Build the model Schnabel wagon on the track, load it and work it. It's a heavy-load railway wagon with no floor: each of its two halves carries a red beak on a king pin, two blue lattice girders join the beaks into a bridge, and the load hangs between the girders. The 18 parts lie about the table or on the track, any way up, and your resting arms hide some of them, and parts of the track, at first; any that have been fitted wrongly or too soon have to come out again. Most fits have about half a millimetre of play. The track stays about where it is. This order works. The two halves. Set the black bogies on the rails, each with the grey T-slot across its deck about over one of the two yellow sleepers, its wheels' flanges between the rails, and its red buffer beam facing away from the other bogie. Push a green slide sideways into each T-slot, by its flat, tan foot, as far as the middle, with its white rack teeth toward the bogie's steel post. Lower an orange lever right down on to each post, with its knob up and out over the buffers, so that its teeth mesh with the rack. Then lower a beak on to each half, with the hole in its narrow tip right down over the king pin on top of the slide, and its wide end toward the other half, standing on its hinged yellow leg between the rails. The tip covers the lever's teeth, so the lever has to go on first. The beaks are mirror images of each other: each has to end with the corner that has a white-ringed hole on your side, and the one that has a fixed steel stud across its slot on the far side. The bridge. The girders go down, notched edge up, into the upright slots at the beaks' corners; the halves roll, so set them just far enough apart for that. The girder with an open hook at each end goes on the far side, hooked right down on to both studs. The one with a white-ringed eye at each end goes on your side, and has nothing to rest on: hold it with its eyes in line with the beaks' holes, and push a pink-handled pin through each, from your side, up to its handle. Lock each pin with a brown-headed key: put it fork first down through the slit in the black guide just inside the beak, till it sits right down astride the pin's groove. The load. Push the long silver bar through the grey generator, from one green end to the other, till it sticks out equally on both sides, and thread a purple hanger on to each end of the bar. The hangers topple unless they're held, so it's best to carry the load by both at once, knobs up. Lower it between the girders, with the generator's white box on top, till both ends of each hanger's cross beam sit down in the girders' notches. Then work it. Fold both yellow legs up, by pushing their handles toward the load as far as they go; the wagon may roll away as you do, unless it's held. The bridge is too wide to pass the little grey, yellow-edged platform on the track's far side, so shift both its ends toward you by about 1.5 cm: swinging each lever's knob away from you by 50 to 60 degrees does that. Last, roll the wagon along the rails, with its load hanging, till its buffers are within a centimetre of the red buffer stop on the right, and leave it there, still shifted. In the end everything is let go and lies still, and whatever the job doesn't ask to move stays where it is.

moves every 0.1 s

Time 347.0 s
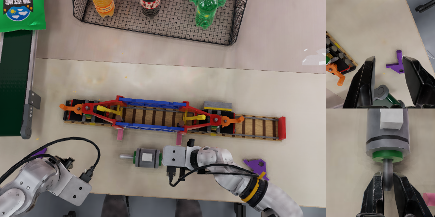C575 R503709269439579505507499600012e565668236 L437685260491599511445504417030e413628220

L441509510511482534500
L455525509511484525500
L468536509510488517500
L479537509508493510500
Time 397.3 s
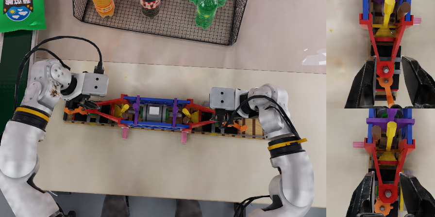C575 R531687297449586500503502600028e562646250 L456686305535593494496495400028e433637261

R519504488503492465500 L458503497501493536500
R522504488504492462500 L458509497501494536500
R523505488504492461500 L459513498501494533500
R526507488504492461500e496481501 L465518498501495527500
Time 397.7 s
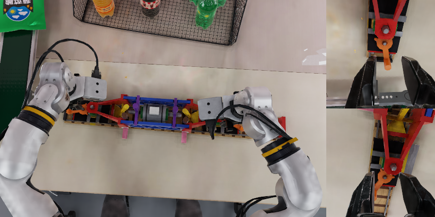C575 R538687294490600502493497600028e562640249 L443688304497600497504497400028e435633261

R527508489504493461500e494482503 L468519499501496523500e508499504
R529512489503494464500 L476517500501497517500e507500504
R528517490502494468500 L481515499501498512500
R524515494502494474500 L488510498500498506500
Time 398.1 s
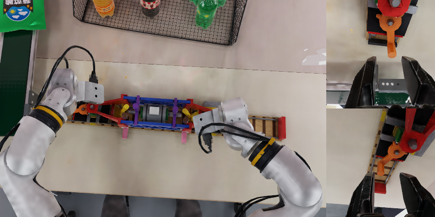C575 R547690291530595506483499599028e560636251 L435693305478598499506501400028e437633262

R522513496503495477500 L494506498500499503500
R517511498502496483500e492496506 L496503499
R513509499502497487500e492494506 L497502499
R507507499500498493500 L497502499
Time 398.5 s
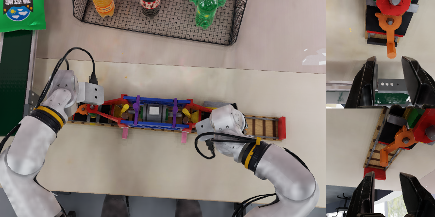C575 R552692290547587511479499598028e558634252 L435694304477597499507501400028e437633263

R505507496499500497500 L497502499
R501504498 L497502500
R500503499 L498501500
R501503499
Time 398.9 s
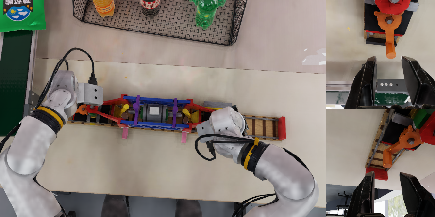C575 R553693290548587510479500598028e558634253 L434695304477597499507500400028e437634263

R501503499
R500502499
hold
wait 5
R504507502500498500500 L499508499500497499500
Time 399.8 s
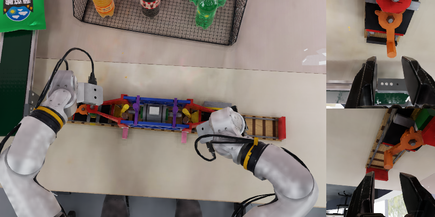C575 R553694289549587510479500598028e558635253 L434695304476597499507501400028e437634263

R506513503500497501500 L498514498500495499500
R508515504501497501500 L498516498500494498500
R508511505 L501513499501495498500
R507508505502498500500 L501510499501496498500
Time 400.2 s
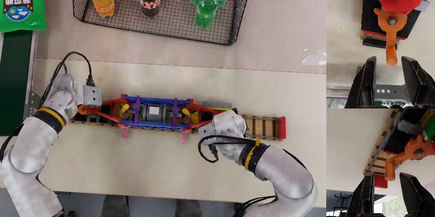C575 R554699290547588511476501597028e559637252 L432699304476597498513501401028e437637263

R506506505 L502509499501498498500
R506506504 L502508500
R505504504 L502506500
R505504504 L501506500
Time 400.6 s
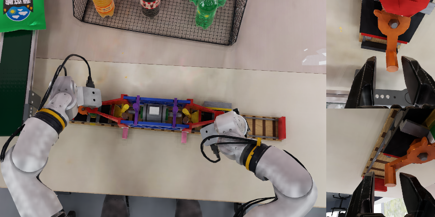C575 R556702290547588512475500597028e559638252 L432702303477597498514502401028e436638263

R505504504 L502507500
R505504503 L502507500
R503501503 L503504500
R502499503 L503501500
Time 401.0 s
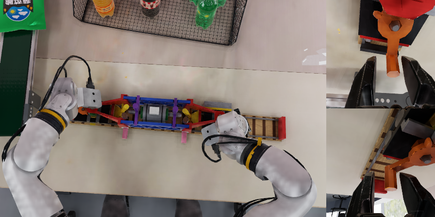C575 R557703291547588512475500597028e559639252 L431704303477597498514502401028e436639263

R502499502501500499472 L503500500500500499472
R502499502501500499472 L503501500499500499472
R502499502501500499485 L503501500499500499486
R501499501500500499488 L503501500500500499488
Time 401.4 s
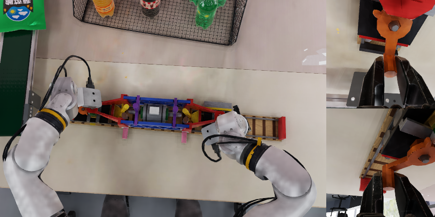C575 R557703291547587513474499597013e559639252 L431704303477597497515501401012e437640264

R501499501500500500488 L503501500501500499488
R501499501500500500488 L503501500500500499488
L502500501
hold
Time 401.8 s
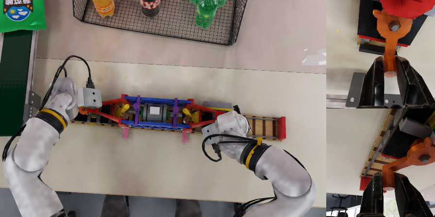C575 R557703291547587512474500597013e559639252 L432704303478597497516501401012e436639263

hold
hold
R501499504501492500490 L500500503501508500490
R502499507501484500490 L500500506501514500490
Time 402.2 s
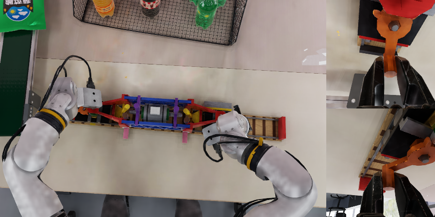C575 R557703291547587513473500596013e560639252 L432704303478598497515501401012e436640263

R502499509501478500490 L500500508501519501490
R500499510501476500490 L499500508501520502490
R498499511501475500490 L498500508501521502490
R498499511501476500490 L498500509501521502490
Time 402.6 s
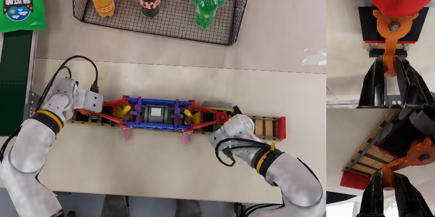C575 R559703294541587527446499584013e563637248 L433704306479598504489502401012e435639263

R497499511501476500490 L499500509501521502490
R496499511501476500490 L499500509501520502490
R495499512501475500490 L499500508502520501490
R495499512501475500490 L499500508502520501490
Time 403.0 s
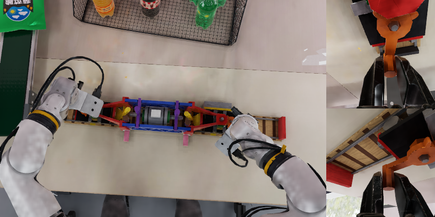C575 R559703297534587536428499569013e564636246 L433704308480598509468502405012e434639262

R494499511501476500490 L501500508501520501490
R494499511501476500490 L500500508501520502490
R493499511501476500490 L501500508501520502490
R492499510501476500490 L501500507502520502490
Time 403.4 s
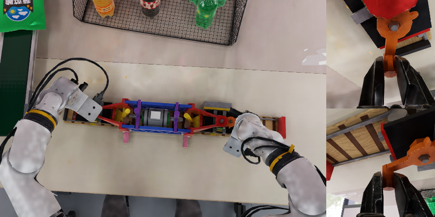C575 R558703301521587545410500543013e564635245 L435704311483597515443503418012e434639262

R492499510501476500490 L501500507502519502490
R492499510501476500490 L502500507501519502490
R493499507500484501490 L500500505501512501490
R492499507500485500490 L501500505501512501490
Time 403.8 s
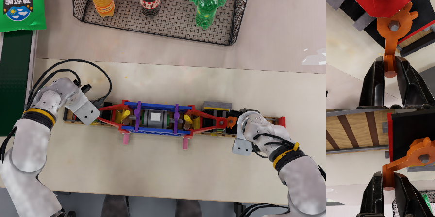C575 R557703303510587549402500520013e564634245 L436704312486597519427503431012e435639263

R491499507501482500490 L501500505502514501490
R492499506501485501490e500503502 L500500504501511501490
R492499506501484501490 L501500504501512501490
R491499507501482501490 L501500505501514502490
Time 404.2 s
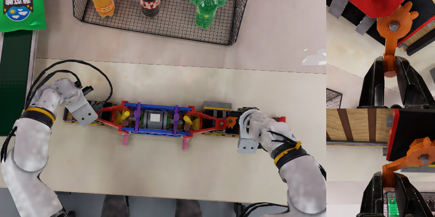C575 R555703305500587550400499502013e564635246 L437704314490597522417504444012e436640263

R492499506501486500490 L500500504501511502490
R494499504501493500490 L498500503501505501490
R495499503 L497500502
R496499503 L496500502
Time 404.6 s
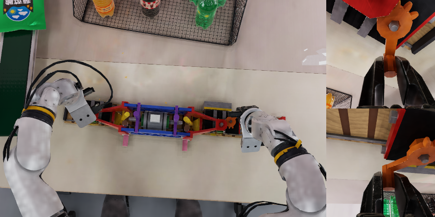C575 R554703305496586550400499494013e564635246 L438704314491597523413504450012e437640264

R496499503 L496500502
R496499502 L496500502
R496499502 L496500502
R496499502 L496500502
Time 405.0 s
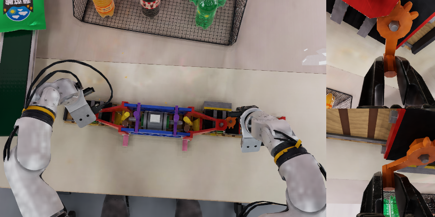C575 R554703305496587550400500493013e564635246 L438704314491597523413504451012e437640264

R503500501 L501500502
R509500499500500500490 L506500501
R517500499 L514500501
R525500499 L521500501
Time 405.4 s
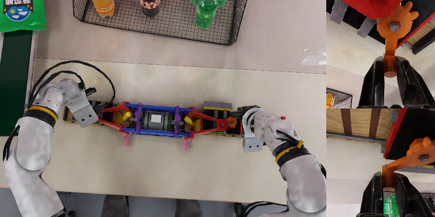C575 R556703305494586550400498491013e564635246 L440704314489597523413502450012e437639264

R531500498 L528500501
R533500498 L530500501
R534500498 L531500501
R534500498 L531500501
